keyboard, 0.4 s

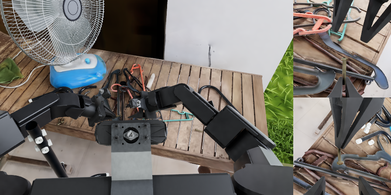R -65 695 557, -81 57 11, -21 -47 86, 38. L -132 711 549, 72 66 22, 30 -1 -95, 3. Camera 802, 0 74 67, 100 0 0

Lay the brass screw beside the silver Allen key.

R> a1 z2 L> d3 s1 x3
